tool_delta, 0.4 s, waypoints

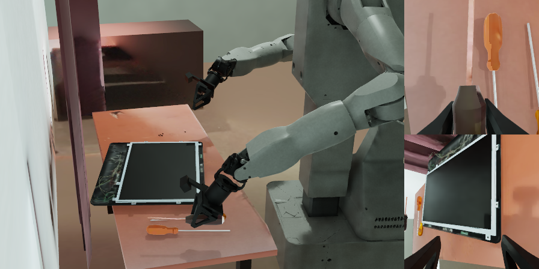R -26 708 1961, -53 56 -64, -4 74 68, 62. L -21 803 1251, -57 82 4, -2 -7 100, 30. Base. Camera 877, 0 39 92, 100 0 0

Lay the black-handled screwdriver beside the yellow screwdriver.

R501504496498500499501 L496489500503499503470 B500500500
